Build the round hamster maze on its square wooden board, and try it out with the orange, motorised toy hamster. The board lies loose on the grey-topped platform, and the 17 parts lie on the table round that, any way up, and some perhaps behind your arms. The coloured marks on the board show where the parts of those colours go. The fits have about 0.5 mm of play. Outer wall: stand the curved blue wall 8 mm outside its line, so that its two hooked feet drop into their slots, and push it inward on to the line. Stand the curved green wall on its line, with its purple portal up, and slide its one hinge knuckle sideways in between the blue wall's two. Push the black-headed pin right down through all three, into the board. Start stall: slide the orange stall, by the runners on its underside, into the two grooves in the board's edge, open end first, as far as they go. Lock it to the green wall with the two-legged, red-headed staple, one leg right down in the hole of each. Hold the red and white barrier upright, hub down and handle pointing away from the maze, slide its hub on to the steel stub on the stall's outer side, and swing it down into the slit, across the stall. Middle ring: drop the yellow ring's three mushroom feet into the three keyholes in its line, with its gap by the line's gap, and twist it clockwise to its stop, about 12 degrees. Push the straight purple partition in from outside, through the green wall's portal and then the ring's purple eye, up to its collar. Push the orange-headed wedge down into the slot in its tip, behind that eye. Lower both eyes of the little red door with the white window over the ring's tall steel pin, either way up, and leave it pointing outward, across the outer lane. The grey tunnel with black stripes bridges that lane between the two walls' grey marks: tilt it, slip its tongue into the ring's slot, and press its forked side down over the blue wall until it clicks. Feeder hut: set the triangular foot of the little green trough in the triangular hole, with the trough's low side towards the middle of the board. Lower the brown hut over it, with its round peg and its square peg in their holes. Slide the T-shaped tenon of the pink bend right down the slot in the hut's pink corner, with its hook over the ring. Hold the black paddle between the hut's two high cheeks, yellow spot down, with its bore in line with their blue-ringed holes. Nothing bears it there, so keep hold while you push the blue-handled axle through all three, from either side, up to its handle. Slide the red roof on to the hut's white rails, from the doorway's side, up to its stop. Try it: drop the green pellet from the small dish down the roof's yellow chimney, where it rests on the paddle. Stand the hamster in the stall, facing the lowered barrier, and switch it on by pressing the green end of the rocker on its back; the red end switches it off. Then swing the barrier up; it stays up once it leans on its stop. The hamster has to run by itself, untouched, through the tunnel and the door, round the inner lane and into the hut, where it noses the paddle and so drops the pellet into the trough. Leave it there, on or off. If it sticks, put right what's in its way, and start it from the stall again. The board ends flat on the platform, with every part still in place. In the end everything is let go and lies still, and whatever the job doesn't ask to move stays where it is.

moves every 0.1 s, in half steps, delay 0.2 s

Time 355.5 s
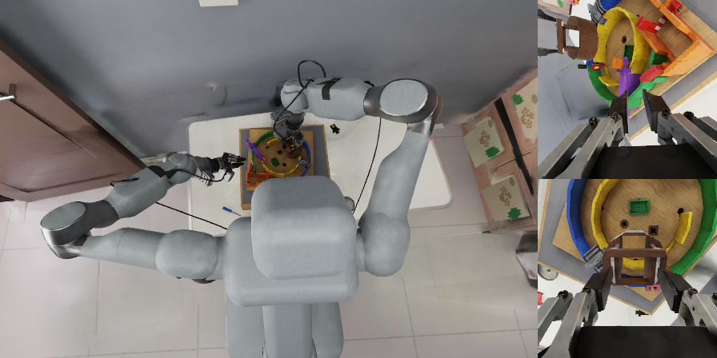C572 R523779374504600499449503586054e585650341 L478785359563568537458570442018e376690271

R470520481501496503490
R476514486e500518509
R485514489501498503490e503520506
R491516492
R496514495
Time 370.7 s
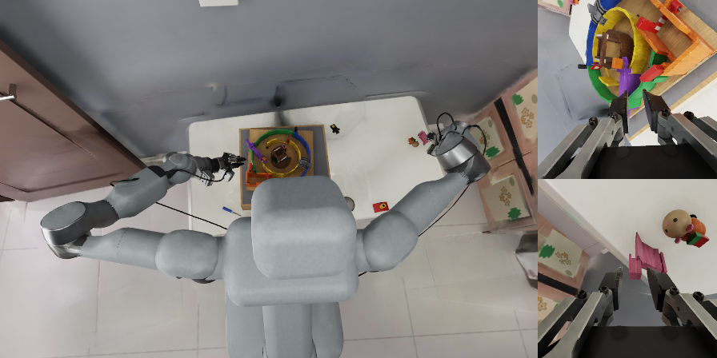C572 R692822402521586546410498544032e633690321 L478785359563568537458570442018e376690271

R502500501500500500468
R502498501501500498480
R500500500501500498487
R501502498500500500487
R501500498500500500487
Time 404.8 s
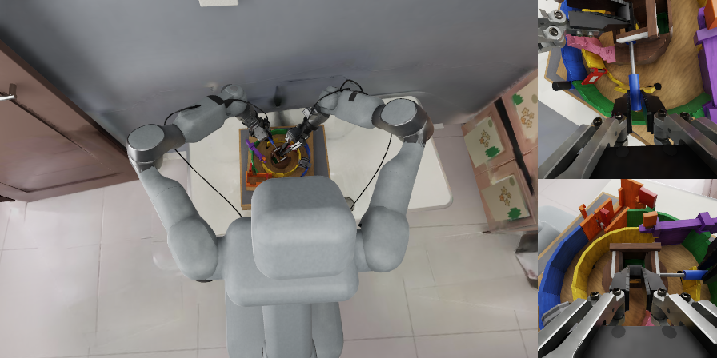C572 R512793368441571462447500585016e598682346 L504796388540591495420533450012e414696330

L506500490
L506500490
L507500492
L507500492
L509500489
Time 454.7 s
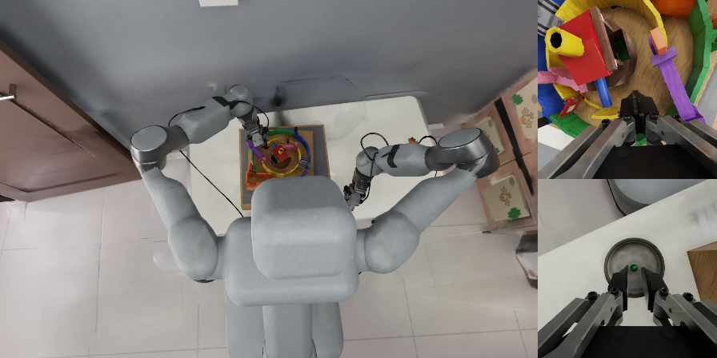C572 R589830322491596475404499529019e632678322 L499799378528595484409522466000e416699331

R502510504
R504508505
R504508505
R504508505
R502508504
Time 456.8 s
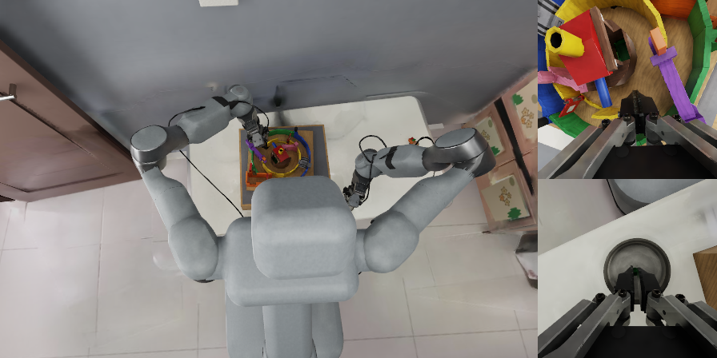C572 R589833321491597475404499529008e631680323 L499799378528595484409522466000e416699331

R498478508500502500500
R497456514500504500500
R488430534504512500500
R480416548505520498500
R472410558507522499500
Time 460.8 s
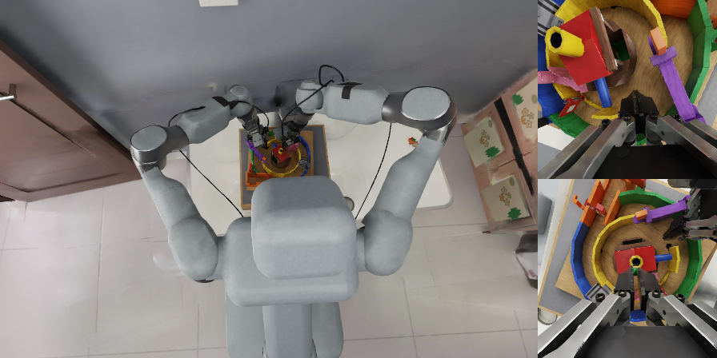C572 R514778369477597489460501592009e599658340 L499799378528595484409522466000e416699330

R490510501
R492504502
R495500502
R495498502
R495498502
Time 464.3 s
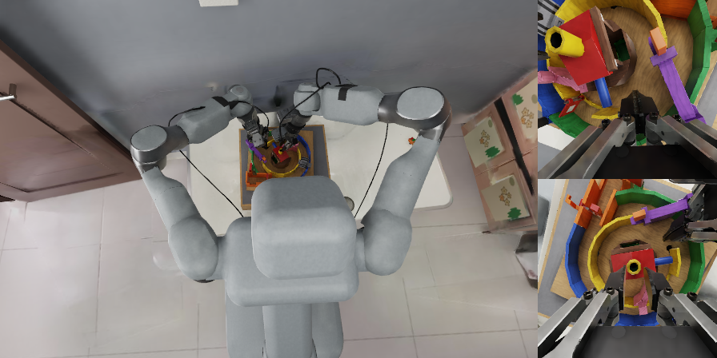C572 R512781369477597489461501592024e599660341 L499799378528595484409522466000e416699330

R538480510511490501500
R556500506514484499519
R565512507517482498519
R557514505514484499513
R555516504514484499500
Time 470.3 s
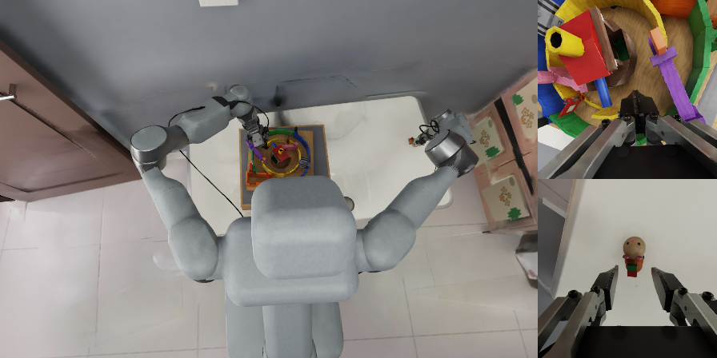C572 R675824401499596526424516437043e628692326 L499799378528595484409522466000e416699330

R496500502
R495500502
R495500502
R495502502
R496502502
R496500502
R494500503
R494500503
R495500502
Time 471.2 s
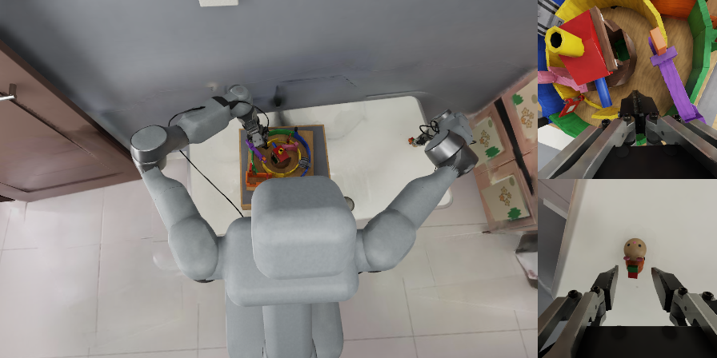C572 R675824401499596526424516437043e628693326 L499799378528595484409522466000e416699330

R495500502
R494500503
R495502502
R495502502
R495500502
R495500502
R495502502
R495502502
R496500502
R496500502
R496500502
R495500502
R495500502
R492514507
R491522511502498501500
R491520508
R496516507
R495516509
R493516508
R495508504
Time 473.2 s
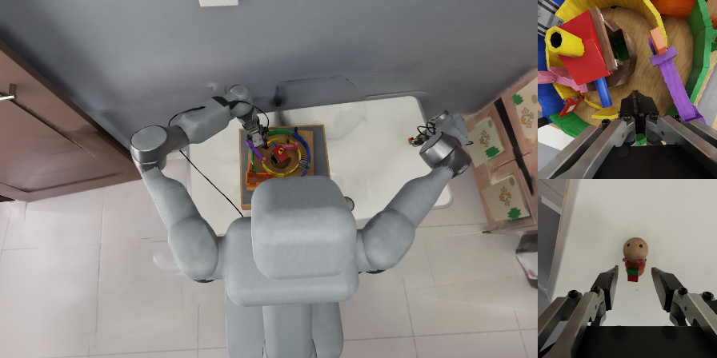C572 R675828402499596527424517437043e626697327 L499799378528595484409522466000e416699330

R495508504
R494510506
R492514507
R492512507
R493506505499498502460
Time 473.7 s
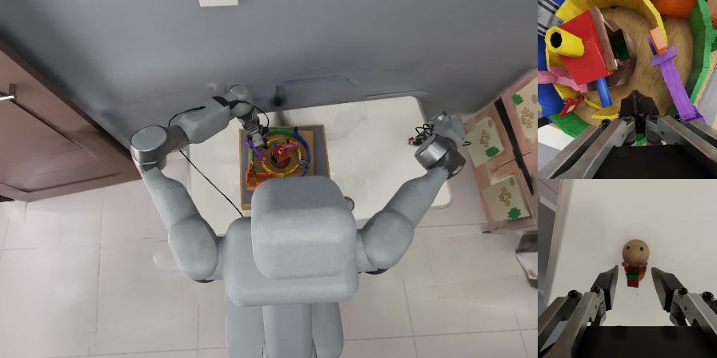C572 R675831403499596527424517437043e625701327 L499799378528595484409522466000e416699330

R494502503499498502460
R497500505502500501469
R495502502502500501474
R495502502502500501474
R496502500499500502474
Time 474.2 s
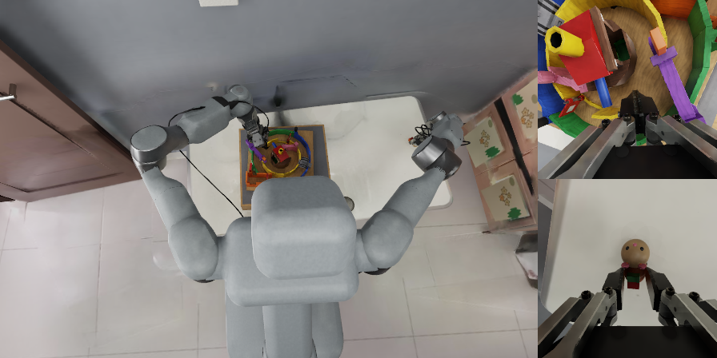C572 R675832404498596527424516437027e624704327 L499799378528595484409522466000e416699330

R496502500
R495502502
R492502502
R492502502
R492502502
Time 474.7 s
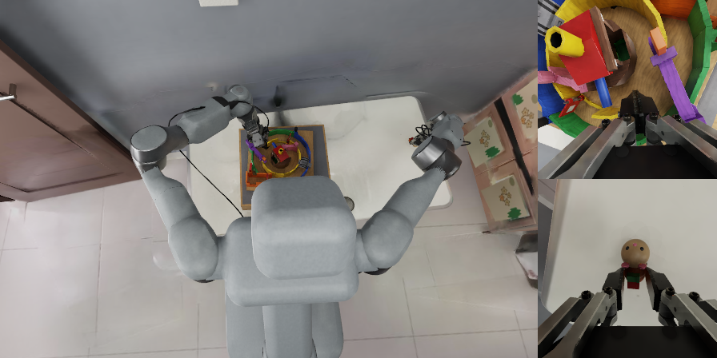C572 R675832404498596527424516437027e624704327 L499799378528595484409522466000e416699330

R493502501
R493502501
R493502501
R495502502
R495502502
R495502502
R495502502
R495502502
R495502502
R494502503
R494502503
R495502502
R496502500
R496502500
R496502500
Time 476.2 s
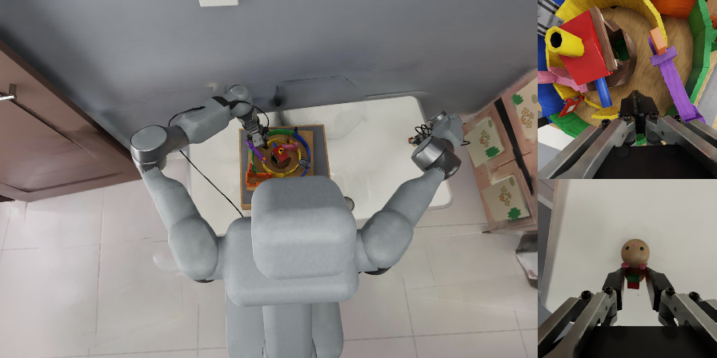C572 R675832404498596527424516437027e624703328 L499799378528595484409522466000e416699330

R496502500
R496502500
R496502500
R496502500
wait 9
R491482504 L498496499
R482464511501500503490 L497490501
R469454526504502505490 L495488502500500500523
R461456536504502505490 L496488502500498500523
R450464536503502506490 L497488501500498500518
R448466535503502506490 L498486499499498497505
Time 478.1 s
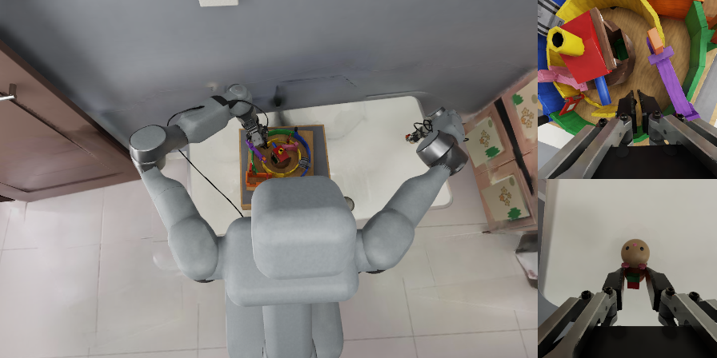C572 R668827407495596527424514437027e624696329 L498798378528595484409521466011e415698330

R448464535503500506490 L497486498499496497500
R444464537503500506490 L495486497501494498500
R469476526 L499490497
R468474521502500504490 L499488497499498497500
R459466520502502504490 L498486496499496497500
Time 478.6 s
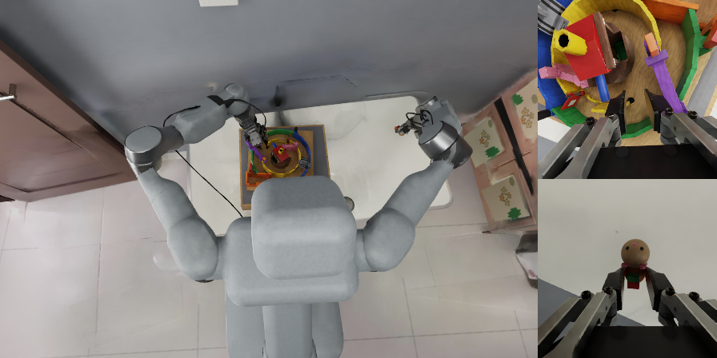C572 R653820414489595528423510437027e623688331 L497795377529594485410522462022e413697329

R445456529502500505490 L495484497501494498500
R465470521 L498488496
R468472516501500503490 L498488495499498497500
R457466515501502503490 L497486494499496497500
R441456524502500504490 L493484496499494497500
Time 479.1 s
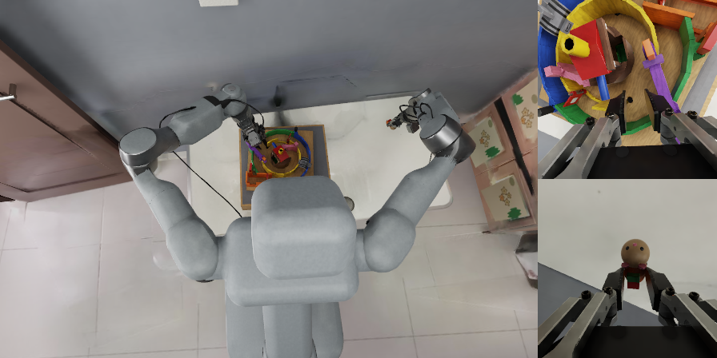C572 R642814417485595528422506437027e621682332 L496793377531594486412523460022e410696327

R464470519 L499488497
R465474513502498504490e504482493 L498488496498496499500
R455470511e504476493 L495484493498494499500
R437462517502500505490 L492480493501492498500
R460472514 L496486495
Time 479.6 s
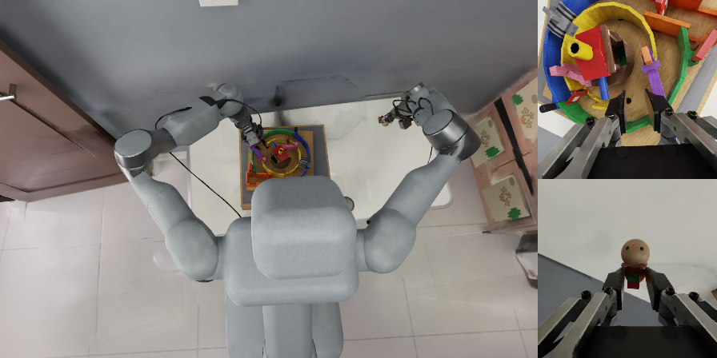C572 R630808419483595527423504437027e620676332 L495790375533593486414524455022e407695325

R464476512501498503490 L498488495499496497500
R451474509501498503490 L497486494499494497500
R434468515502498504490 L492482493499494497500
R459478511 L498486495
R462480506501498503490 L496488495499496497500
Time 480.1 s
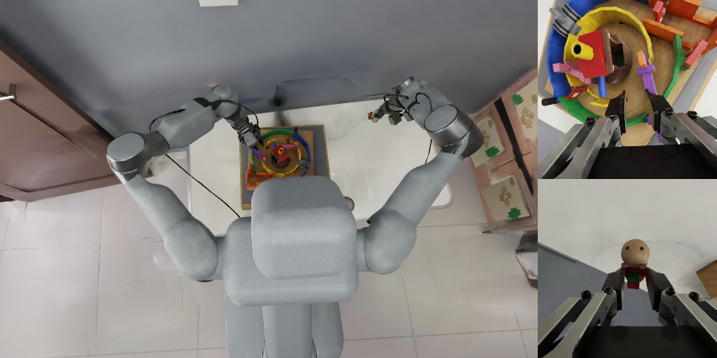C572 R616802421479594526424501435027e619670332 L493787374535593487417525451022e404694322

R452476503 L492488491499494497500
R434470507501498503490 L489486491499494497500
R455478507 L497488494
R461482503502498501490 L497490494501496498500
R452480500502498501490 L493490492499494497500
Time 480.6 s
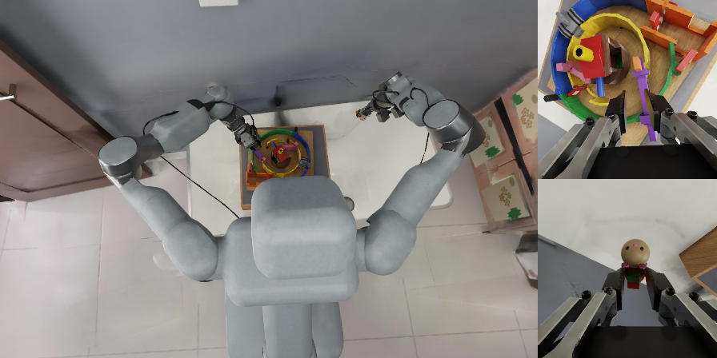C572 R601798421475594525425498434027e616666333 L491784372537592488419526447022e400693319

R430474502501496503490 L490488490499494497500
R459480504 L496492495
R461482501501496503490 L497492494499496497500
R451482497 L493490489500494496500
R432478498499496502490 L486490488499492497500
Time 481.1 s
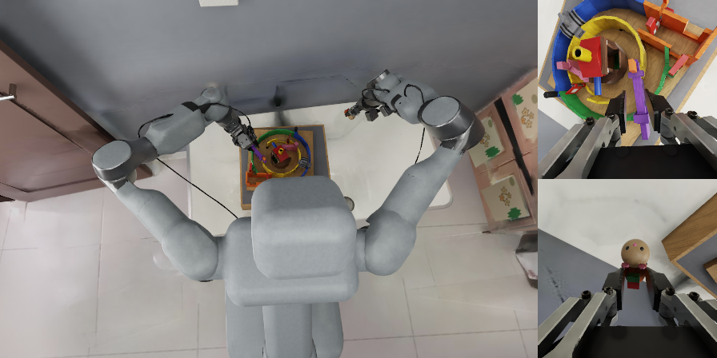C572 R588795420473593524427496432027e614662334 L489783370539591489422527443022e397692316

R456482500 L493494492
R462484499502496501490 L496494491499498497500
R450484495502496501490 L493492489499496497500
R431480491501494503490 L488494489499492497500
R457484499 L495494493
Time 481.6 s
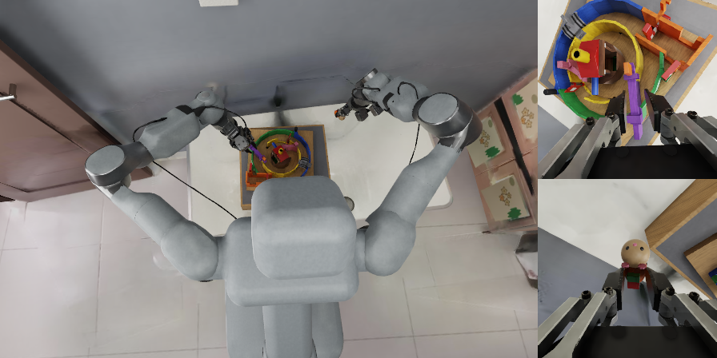C572 R575792417471593521430495429027e611659335 L486781368541591490425528440022e394692312

R463486497500498500490 L494496490499496497500
R450486490500496500490 L493496489498496496500
R429482487502492501490 L487498486498494496500
R459486495 L494498490
R461488492500496500490 L494498490499496497500
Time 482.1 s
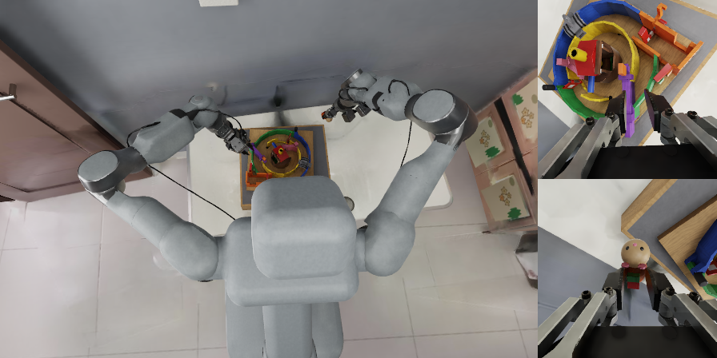C572 R560790413469593519433493426027e607657336 L484780366543590492429528436022e390691307

R451488489500496500490e471480507 L491498488499494497500
R432484482502494501490e464476507 L486500485498494496500
R464488494 L495500488
R466490490500496500490 L494500490499496497500
R451488486501494498490 L493500487499494497500
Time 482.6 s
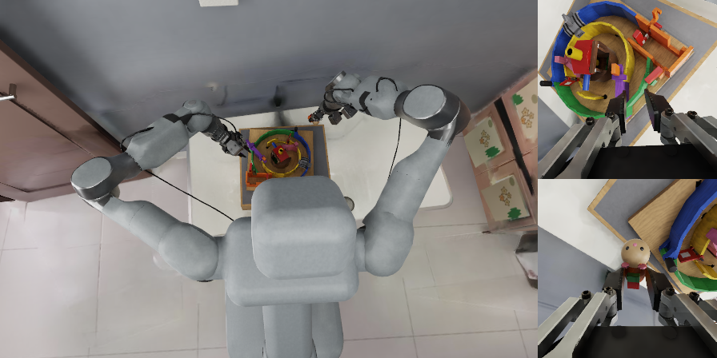C572 R546788408468593517437492423027e600653338 L481780363546589493432529432022e387691302

R432484478500492500490 L487500486498492496500
R460488489 L494500490
R467488488503494499490 L493502489498496499500e494492490
R456486480504492498490e468476500 L492500486498496499500e492492486
R435484468500490500490e458474501 L486500485497494498500
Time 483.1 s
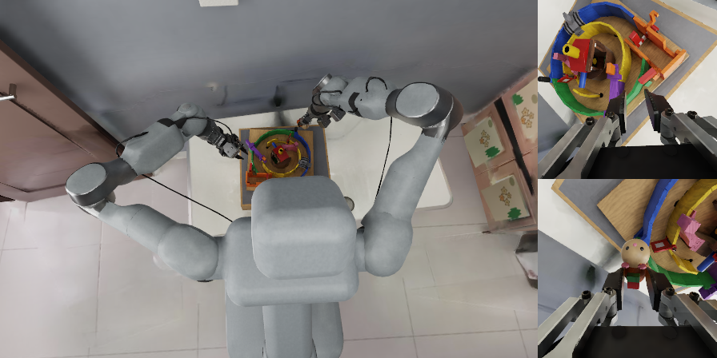C572 R535786403468594514441491420027e595651339 L479780361548588494436530429022e385691298

R465488485501494498490 L493500492
R470490488503494499490 L493502492499496497500
R455488477503492499490 L492502486499494497500
R439486466503490499490 L487504483498494496500
R461488483503494499490 L493502487
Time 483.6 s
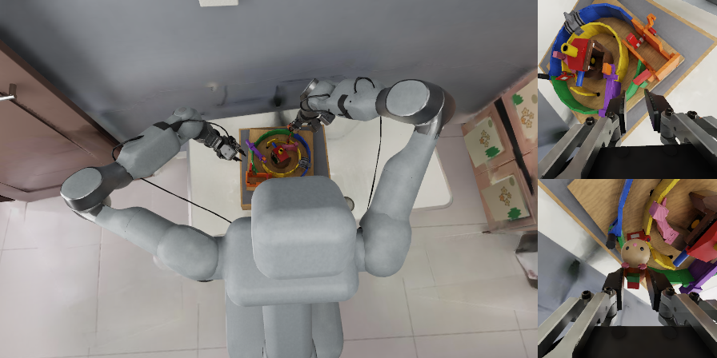C572 R523785395468594511447492416027e589647339 L476780359550587495440530426022e383690295

R467490481501494498490 L493504487497496498500
R457490474502492497490 L490502485497494498500
R441488462503488499490 L487504483498494496500
R465490480503492499490e496502502 L493502489
R470494481503492499490e498504503 L493504487498496499500
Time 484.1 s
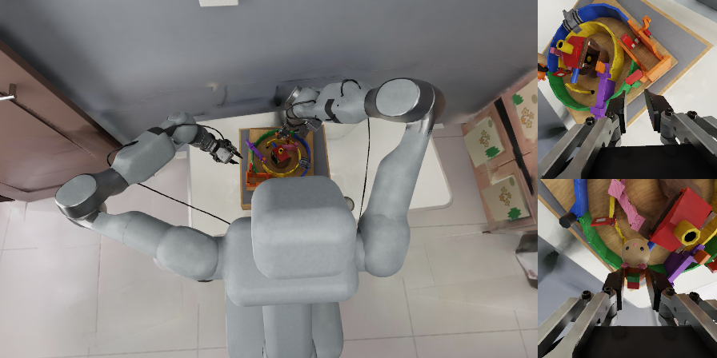C572 R511783386468594509454493411027e582645340 L473780357552586496444530423022e381690290

R458494469503490499490 L493504487497496498500
R446494453502488497490 L490504485498494496500
R466494474501492498490 L494504490
R473496475503490499490e496504502 L493504489498498499500
R470498464506488497490e494506503 L493504487497496498500
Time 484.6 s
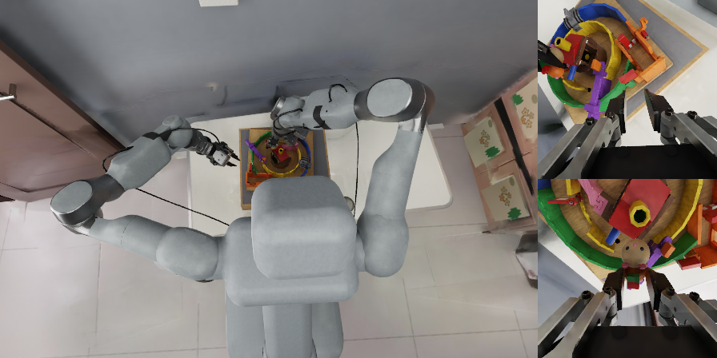C572 R500783376470595507462494408027e577645340 L471781355553584497448530420022e379690286

R456500443504484498490 L490506485498494496500
R472498464501490498490 L494506490
R477504471504490498490 L494504490
R472510464506486497490e483514509 L494504490498498499500
R462512442505482496490e478520511 L493504489497496498500
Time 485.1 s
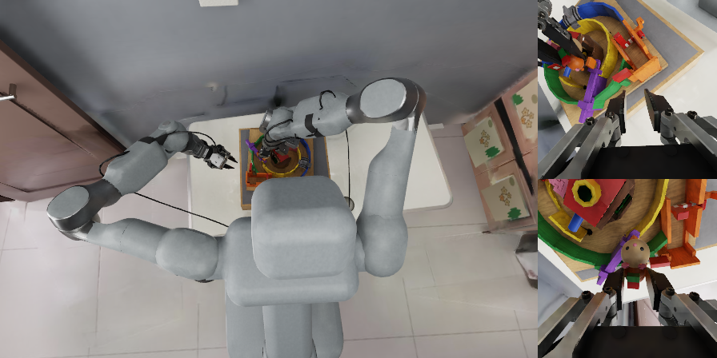C572 R493783366471596506472497404027e573645341 L469781353555584498451530418022e378690282

R476506466502490497490 L496504491
R481508469504490498490 L498504492
R482512471506488497490 L498504492499498497500
R480514459504486498490e487522511 L498504492
R483510472504490498490e498526512 L498504492498498499500
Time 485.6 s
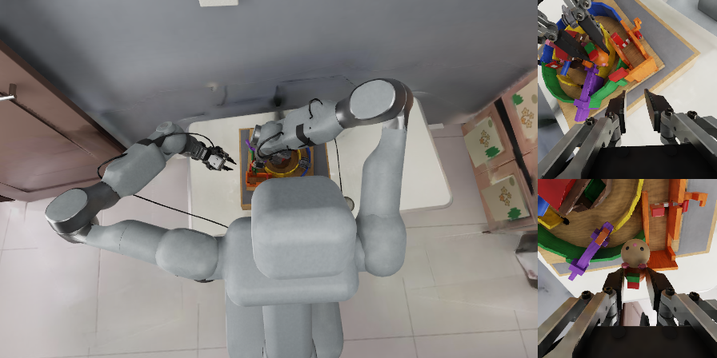C572 R487787355475597506484502401027e568648343 L468782351556583498453530417022e378690280

R488508481503494499490 L499502493
R492508491 L500504496
R498510496503496499490 L502506497
R500512500 L502506497498498499500
R499510502502498501490e508522509 L502504497
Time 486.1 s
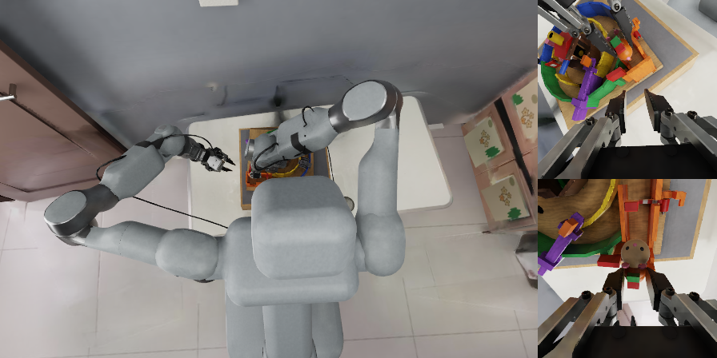C572 R484790347476597506492504400027e565652345 L467783350556583499454530416022e377690279

R501510503e513524510 L502504497
R500508500502500501490 L502504497
R499508502503498499490 L500504496
R498506503 L500504496
R498502508 L502502497
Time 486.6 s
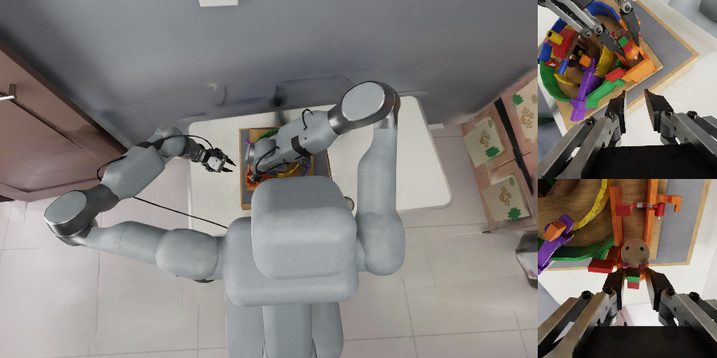C572 R485793345476597505495504400027e565656346 L467783350557582499455530416022e377690279

R500498512e508508502
R500498512e508508502
R499498511
R499496511
R498496512
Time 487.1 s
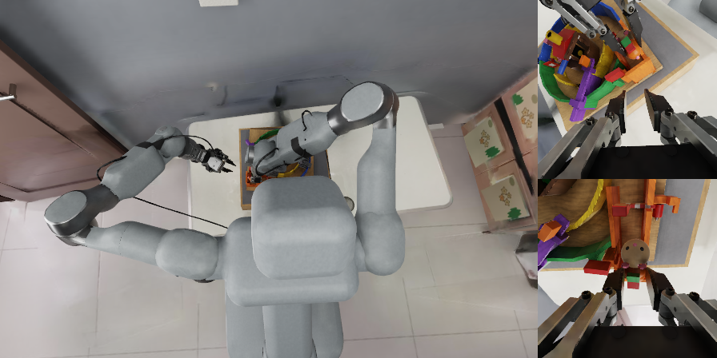C572 R485794345477597505496504400027e565657346 L467783350557582499455530416022e377690279

R498496512
R499498511
R498498512
R498496512
R498496512
R498496512
R499496513
R499496513
R500498509
R500498509
R500498509
R500498509
R500498509
R500498509
R499498506
hold
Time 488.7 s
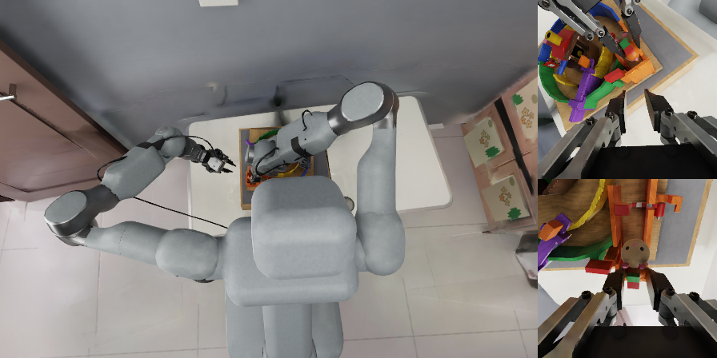C572 R484794345476597506496505400027e565657347 L467784350557582499455530416022e377690279

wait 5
R502504501
R502508504
R502510504
R503510502
R503510499
R501510498
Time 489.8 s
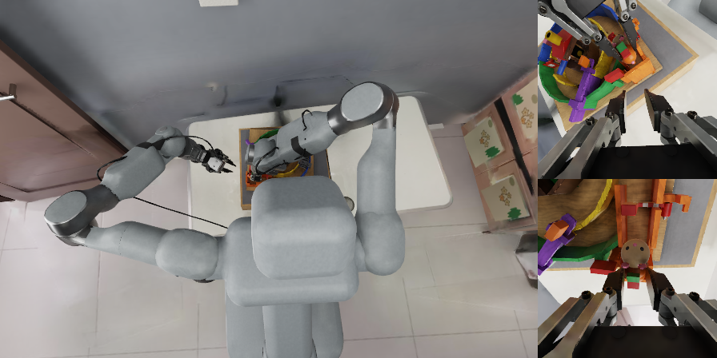C572 R485794347476597507495506400027e565658347 L467784350557582499455530416022e377690279

R501512498
R501512498e503518506
R502510497e504518505
R499506497
R498504499
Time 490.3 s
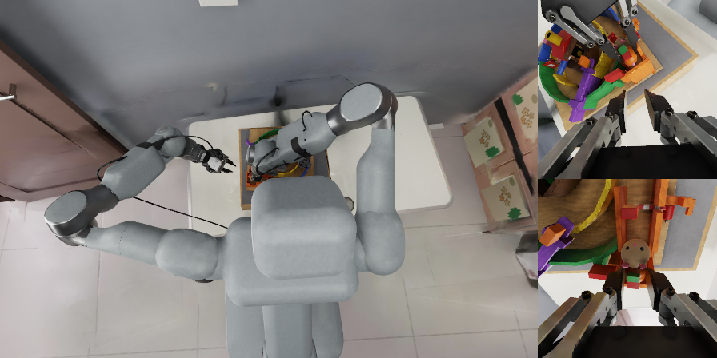C572 R485797347476597506496505400027e565660347 L467784350557582499455530416022e377690279

R500506500
R501508498
R501508498
R501510498
R500514500
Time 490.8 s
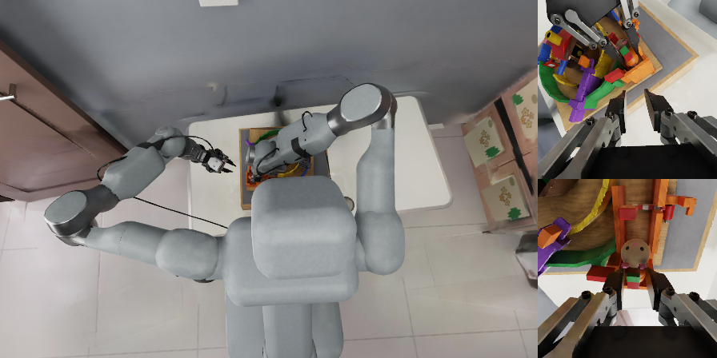C572 R485797347476597506495505400027e566661348 L467784350557582499455530416022e377690279

R501512498
R501512498
R501514498
R501512498e504520505
R501512498e504520505
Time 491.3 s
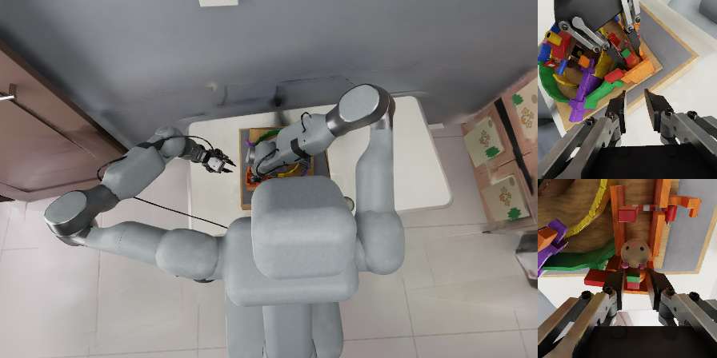C572 R485800347476597506495505400027e565663348 L467784350557582499455530416022e377690279

R499514497
R500510500
R501512498
R501514498
R502512497
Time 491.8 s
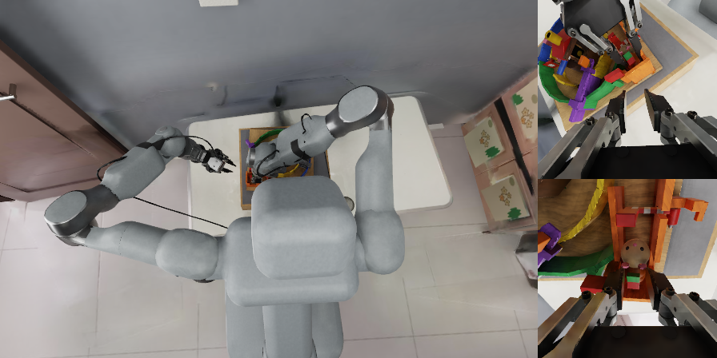C572 R485802347476597506495505400027e566666349 L467784350557582499455530416022e377690279

R501512498
R498514499
R501512498
R501508498e505518503
R501508498e505518503
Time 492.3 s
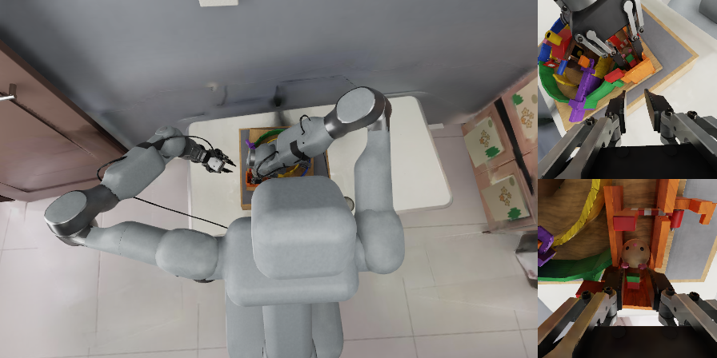C572 R485805347476597506495505400027e565668350 L467784350557582499455530416022e377690279

R499508497
R498506499
R500504500
hold
hold
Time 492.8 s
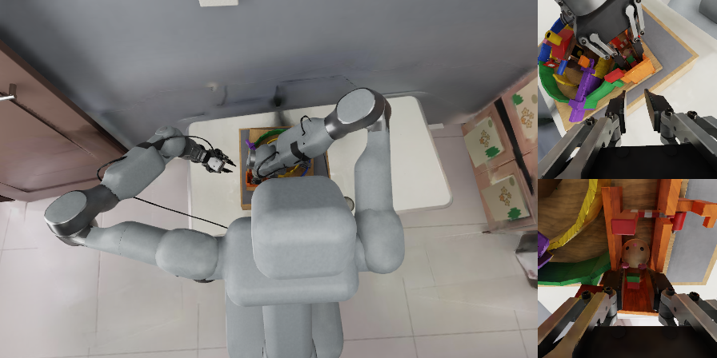C572 R485806347476597506495505400027e566670350 L467784350557582499455530416022e377690279

hold
hold
hold
R501502498500502500514
R501502498500502500509
R499500497500500500507
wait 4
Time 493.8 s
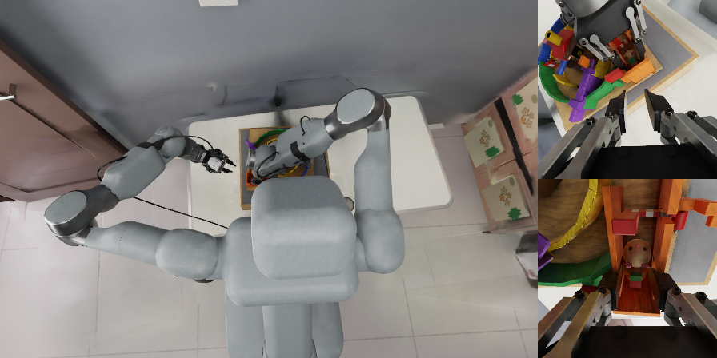C572 R485806347476597507495506400035e566670350 L467784350557582499455530416022e377690279

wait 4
R503490499 L502502501
R505480498 L503502499499500502500
R509466500 L505504498498498503495
R510456499 L508504498498500503495
R516454500497510501500 L509502496498502503495
R520458502495520502500 L508502498498500503495
R528468511494528503500 L510502499500500504495
